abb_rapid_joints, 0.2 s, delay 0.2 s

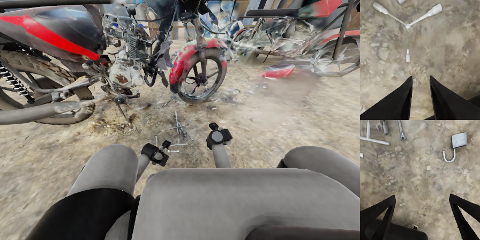R joints 27 1 -20 -133 -111 80 -100, 410 -159 172, 29 11 -95, 33 -94 0, 89. L joints 24 41 -13 -134 16 75 -4, 341 174 82, 23 -12 -97, -46 -89 0, 27. Torso joints 31. Base. Camera 63 60 748, 70 0 -72, 0 -100 0
T_ROB_R: MoveAbsJ [26.7,1.0,-19.6,-133.0,-110.6,79.6,-99.5], vmax, fine, tool0;
T_ROB_R: g_MoveTo 89.0;
T_ROB_L: MoveAbsJ [24.1,41.1,-13.3,-133.9,15.5,74.7,-3.7], vmax, fine, tool0;
T_ROB_L: g_MoveTo 27.3;
Set_torso [31.3];
Set_base [0.0,0.0,0.0];

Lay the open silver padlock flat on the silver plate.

T_ROB_L: g_MoveTo 27.2;
Set_base [20.0,2.0,-0.4];
